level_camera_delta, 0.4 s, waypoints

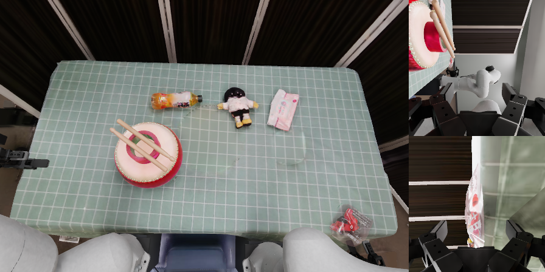R 543 865 -75, -22 6 97, 0 100 -6, 85. L -434 580 146, 100 0 -2, 0 -100 0, 70. Camera 874, 1 94 35, 100 -1 0

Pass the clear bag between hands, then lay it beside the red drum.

R502497501501501499501 L500500500500500500499
